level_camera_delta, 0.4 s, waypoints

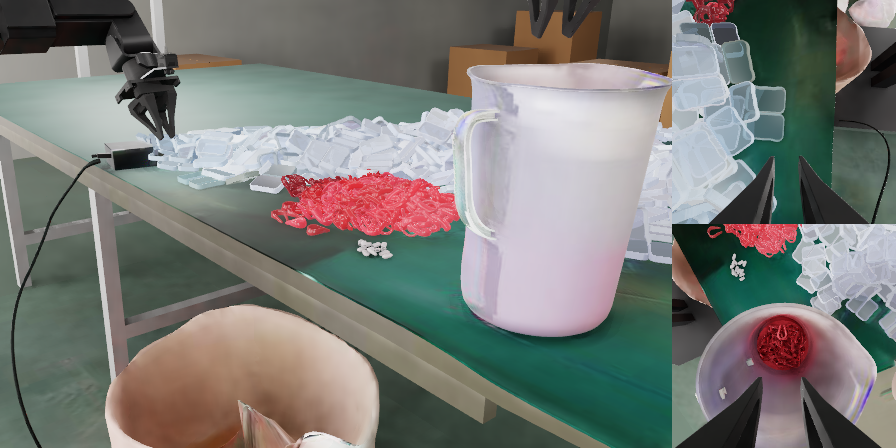R 218 38 711, -6 97 25, 97 0 26, 31. L -301 250 1197, 39 83 -39, -71 0 -71, 19. Camera 337, 0 33 94, 100 -1 0

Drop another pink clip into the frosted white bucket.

R361530598487541502501 L500500500500500500499
